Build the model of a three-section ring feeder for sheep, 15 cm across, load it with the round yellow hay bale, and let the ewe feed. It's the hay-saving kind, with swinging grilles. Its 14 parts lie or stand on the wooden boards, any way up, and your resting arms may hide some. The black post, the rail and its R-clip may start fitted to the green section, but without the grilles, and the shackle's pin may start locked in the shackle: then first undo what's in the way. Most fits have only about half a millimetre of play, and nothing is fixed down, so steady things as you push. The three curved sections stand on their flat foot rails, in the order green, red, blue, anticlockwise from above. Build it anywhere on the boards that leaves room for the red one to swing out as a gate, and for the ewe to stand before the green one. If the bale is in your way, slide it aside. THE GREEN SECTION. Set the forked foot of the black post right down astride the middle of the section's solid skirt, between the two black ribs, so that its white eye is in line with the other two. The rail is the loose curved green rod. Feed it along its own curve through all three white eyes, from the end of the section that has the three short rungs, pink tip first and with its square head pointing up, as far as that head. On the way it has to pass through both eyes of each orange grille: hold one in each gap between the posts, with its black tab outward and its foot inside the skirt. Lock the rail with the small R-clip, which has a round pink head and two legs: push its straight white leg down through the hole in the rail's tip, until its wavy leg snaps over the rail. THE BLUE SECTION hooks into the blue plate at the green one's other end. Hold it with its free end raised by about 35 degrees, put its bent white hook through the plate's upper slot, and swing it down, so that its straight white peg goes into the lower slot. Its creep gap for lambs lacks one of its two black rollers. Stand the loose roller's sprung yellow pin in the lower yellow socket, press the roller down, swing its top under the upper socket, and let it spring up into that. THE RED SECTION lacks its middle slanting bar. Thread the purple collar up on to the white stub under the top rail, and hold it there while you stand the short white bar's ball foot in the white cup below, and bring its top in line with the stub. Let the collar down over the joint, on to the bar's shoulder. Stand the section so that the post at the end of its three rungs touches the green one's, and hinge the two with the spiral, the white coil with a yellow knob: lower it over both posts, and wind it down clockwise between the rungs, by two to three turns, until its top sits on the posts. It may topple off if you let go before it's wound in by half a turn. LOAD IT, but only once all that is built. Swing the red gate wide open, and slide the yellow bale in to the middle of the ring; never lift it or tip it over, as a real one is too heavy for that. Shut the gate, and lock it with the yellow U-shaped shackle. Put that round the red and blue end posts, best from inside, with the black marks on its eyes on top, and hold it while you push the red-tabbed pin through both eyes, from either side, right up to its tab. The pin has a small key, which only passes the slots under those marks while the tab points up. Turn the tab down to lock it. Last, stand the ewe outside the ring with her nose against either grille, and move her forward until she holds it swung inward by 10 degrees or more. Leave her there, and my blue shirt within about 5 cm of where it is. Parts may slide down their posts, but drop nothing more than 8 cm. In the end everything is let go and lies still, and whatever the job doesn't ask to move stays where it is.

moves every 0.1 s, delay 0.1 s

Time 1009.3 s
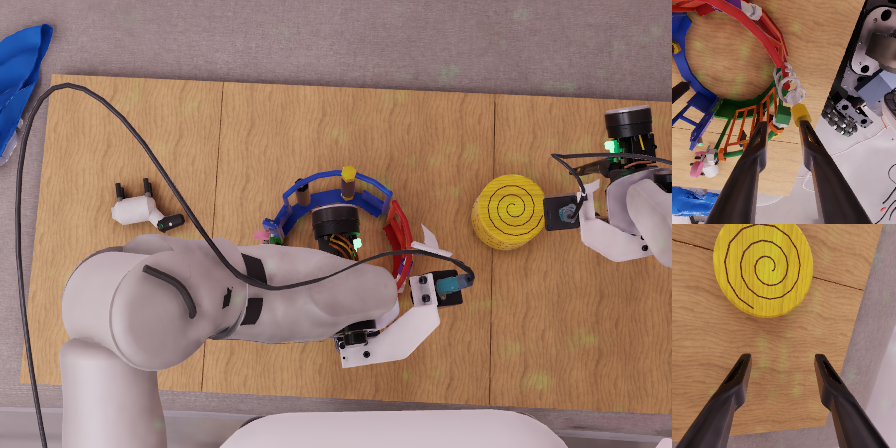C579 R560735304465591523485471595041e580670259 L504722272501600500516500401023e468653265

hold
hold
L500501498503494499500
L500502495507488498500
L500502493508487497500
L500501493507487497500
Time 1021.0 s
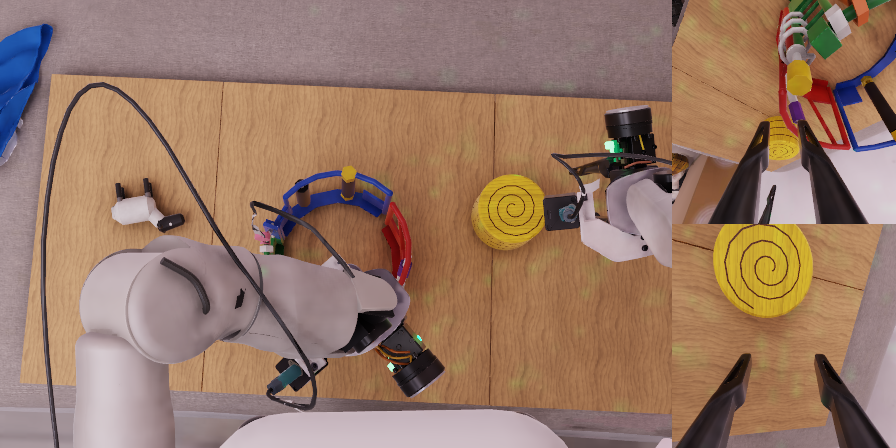C579 R560735304465591523485471595041e580670259 L511727275518597516436499576021e469658266

L500504500
L500503500500498500500
L500503500
L500504500500498500500e505498499
L500502500e505497499
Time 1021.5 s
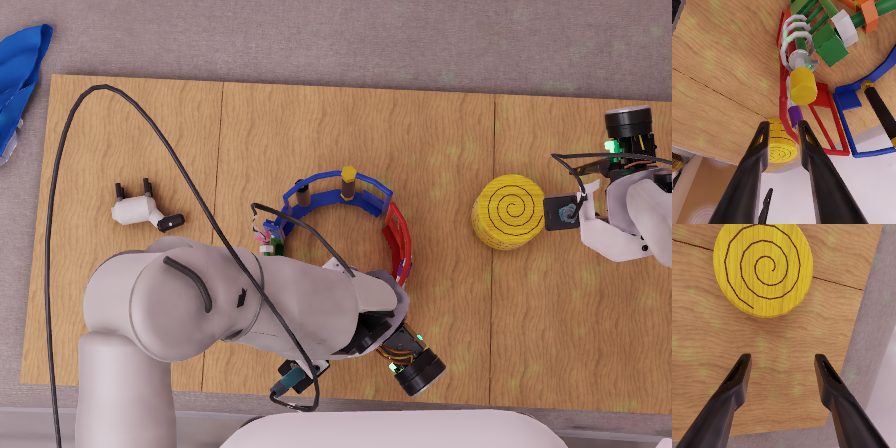C579 R560735304465591523485471595041e580670259 L511728274518597517433500574021e470660266

hold
hold
hold
L501502501
L501505502
L501506501
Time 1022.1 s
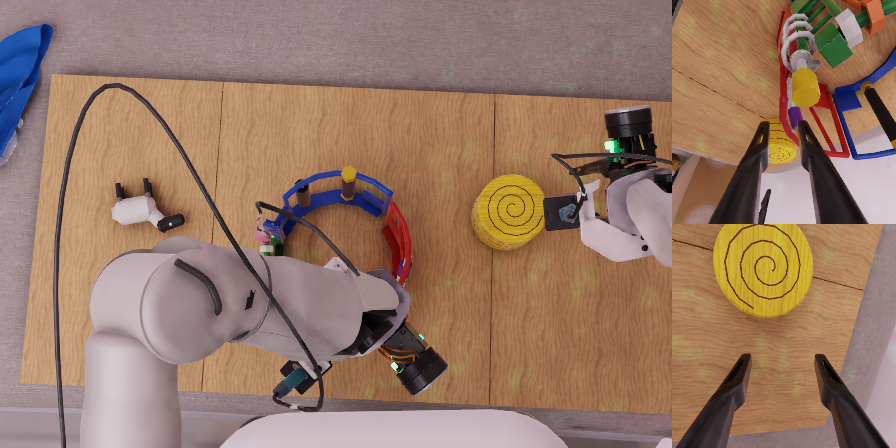C579 R560735304465591523485471595041e580670259 L512729275518597517433499574021e471659266

L501505501
L501505501
L501505500
L501504500
L501504501
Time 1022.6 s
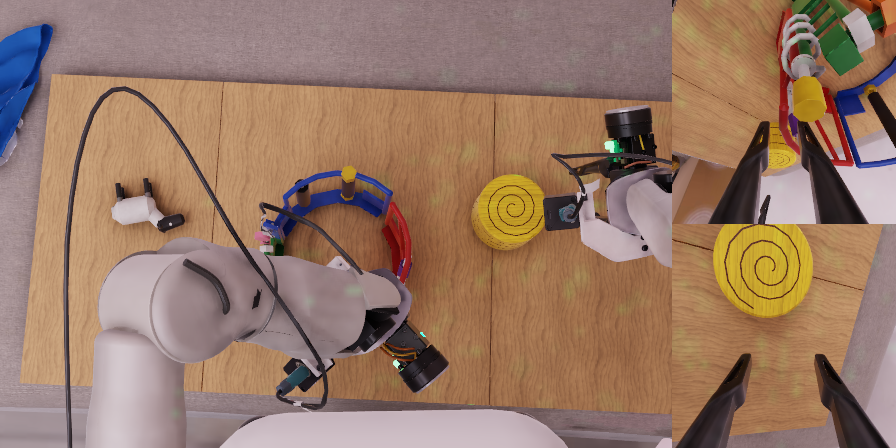C579 R560735304465591523485471595041e580670259 L512731275518597517432499574021e472661266

L501504501501501499500
L500504500
L500503500
L500503500
L501503500
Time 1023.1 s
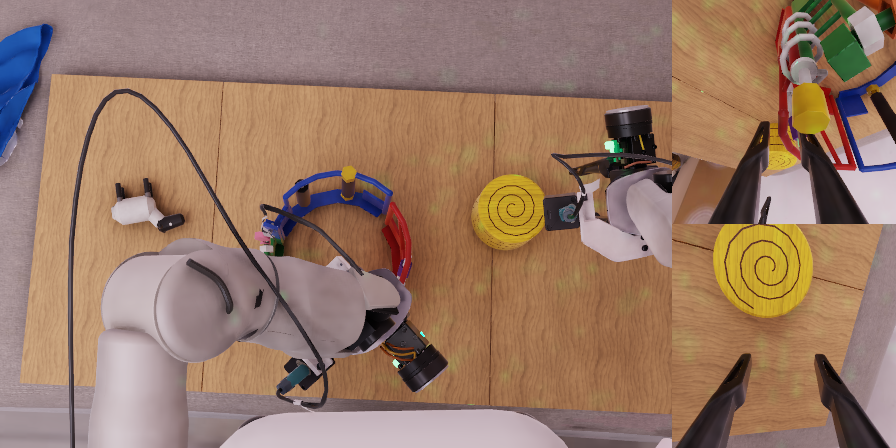C579 R560735304465591523485471595041e580670259 L513733276518597518433499574021e472662266

L501504500
L501504500
L500504500
L500503501
L500502500500500500479
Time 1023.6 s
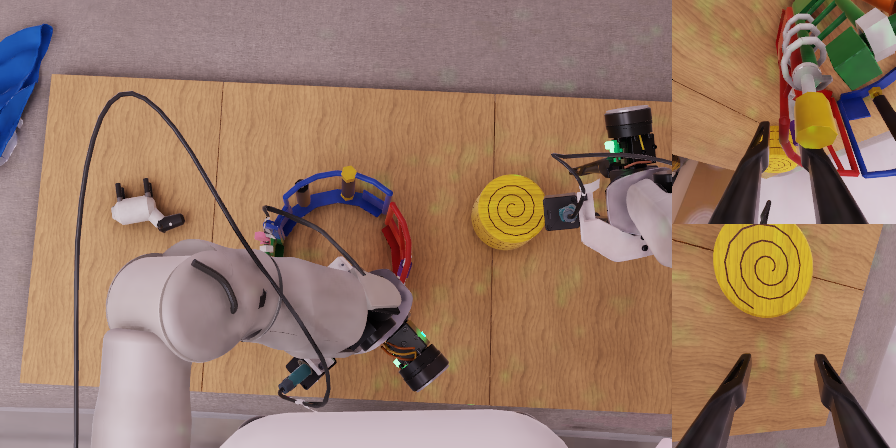C579 R560735304465591523485471595041e580670259 L513734276518597518433499574021e473663266

L500501500500500501479
L500500500500500501492
L500500500500500500495
L500500500500500500495
L500500500500500500495
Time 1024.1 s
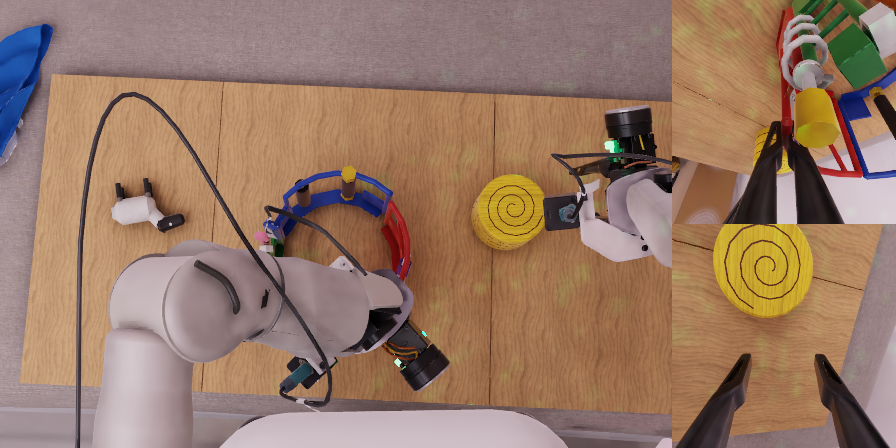C579 R560735304465591523485471595041e580670259 L513734276518597518433499574006e473664266

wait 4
L501499499500504500495
L501497497500508500495
L502497496501513501495
L503499495501517501495
L503500494501518500495
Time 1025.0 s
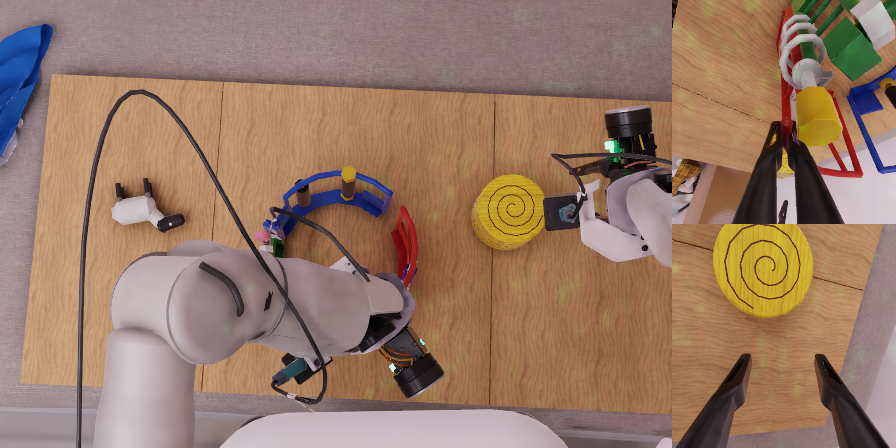C579 R560735304465591523485471595041e580670259 L514734275520597515444499583006e474662266

L502500494501518500495e496504501
L502500495501518500495e494506501
L503500494500517500495
L502500493501517500495
L501500494501518500495
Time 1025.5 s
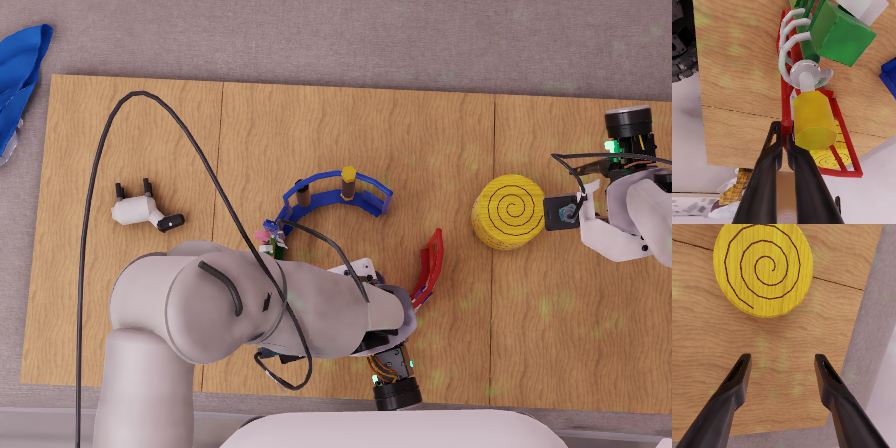C579 R560735304465591523485471595041e580670259 L515734271523597509474497597006e473663266

L500499494500518499495e493504501
L500499495501517499495e491506502
L500500494500517499495
L500500494500518500495
L499499495500517500495
